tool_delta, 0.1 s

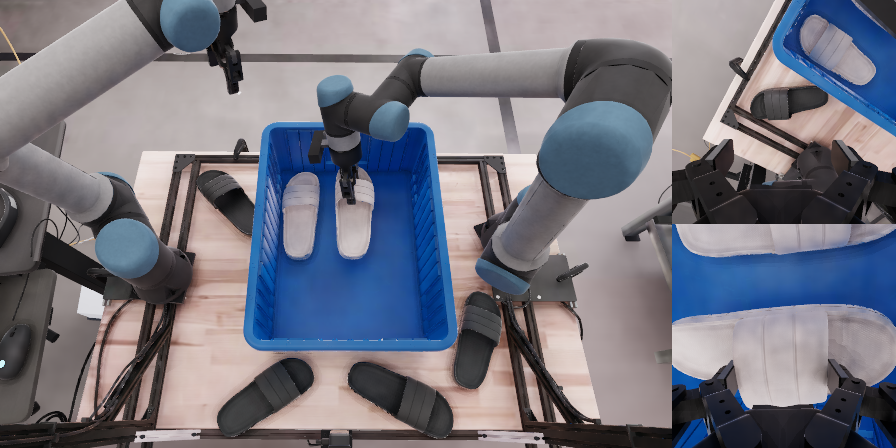R 45 909 511, 17 95 -28, 14 26 96, 73. L -228 626 615, -12 98 -12, 53 -4 -85, 85. Camera 1049, 0 91 41, 100 0 0

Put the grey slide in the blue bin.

R436541553501491497469 L500500500500500500501
